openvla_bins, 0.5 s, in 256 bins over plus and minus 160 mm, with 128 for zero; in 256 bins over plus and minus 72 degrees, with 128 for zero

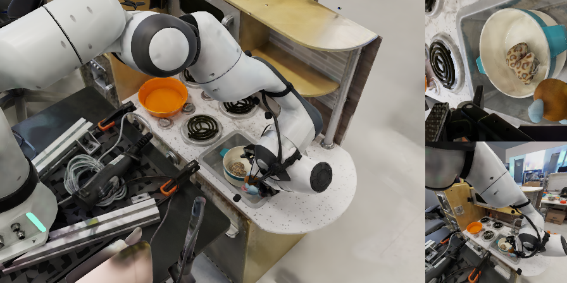R 105 82 1280, -39 1 92, 37 92 15, 88. Camera 1136, 0 -64 -77

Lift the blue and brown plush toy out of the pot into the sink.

134 129 120 128 128 128 254
